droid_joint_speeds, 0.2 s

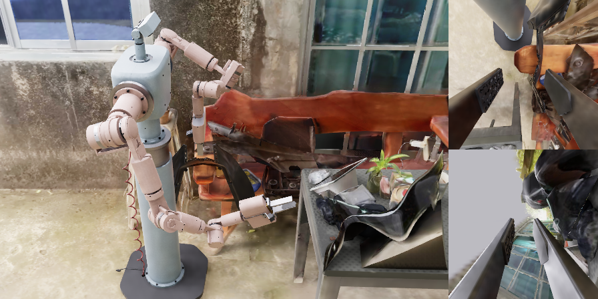R joints -72 78 47 -45 49 -65 81, 614 -284 138, 90 2 43, 41 21 -89, 26. L joints -152 -103 -15 98 -64 -118 -107, 210 83 111, 0 9 -100, -9 99 9, 60. Camera 504 -1619 1283, -9 82 -56, 99 11 0

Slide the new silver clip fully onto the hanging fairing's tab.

[0.00, 0.00, 0.00, 0.00, 0.00, 0.00, 0.00, 0.68, 0.10, 0.02, -0.06, 0.01, 0.10, -0.09, 0.07, 0.27]
